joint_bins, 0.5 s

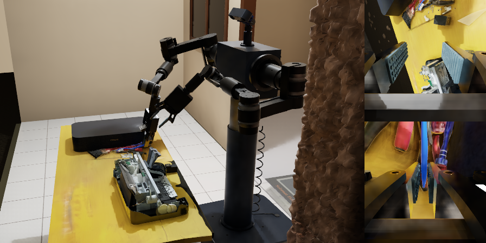R joints -15 80 -64 62 94 47, 458 -232 31, 11 -33 -94, 12 -93 35, 10. L joints 2 76 -108 -48 74 18, 452 -32 226, 60 -31 -73, -65 34 -68, 48. Camera 950 1675 873, -32 -88 -34, -94 35 0

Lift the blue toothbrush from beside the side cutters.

128 128 128 128 128 128 3 128 128 128 128 128 128 150
